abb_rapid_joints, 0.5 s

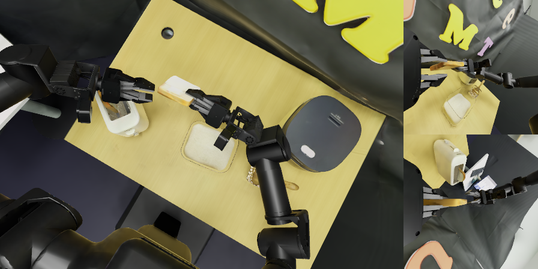R joints -38 -14 53 -71 -3 -35 38, 429 155 342, -1 100 0, 72 1 69, 14. L joints 54 87 28 -103 11 -48 -15, 373 258 374, 38 -88 -29, -61 0 -79, 32. Camera 297 39 1029, 7 4 -100, 50 -87 0
T_ROB_R: MoveAbsJ [-37.7,-14.3,53.2,-70.7,-3.2,-35.4,38.1], vmax, fine, tool0;
T_ROB_R: g_MoveTo 13.8;
T_ROB_L: MoveAbsJ [53.7,86.8,28.3,-103.1,11.1,-48.5,-15.3], vmax, fine, tool0;
T_ROB_L: g_MoveTo 32.0;

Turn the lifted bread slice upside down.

T_ROB_R: MoveAbsJ [-33.7,-17.0,47.8,-89.4,-46.8,21.1,42.7], vmax, fine, tool0;
T_ROB_R: g_MoveTo 12.1;
T_ROB_L: MoveAbsJ [53.3,83.9,29.9,-102.4,12.1,-49.8,-18.6], vmax, fine, tool0;
T_ROB_L: g_MoveTo 32.3;
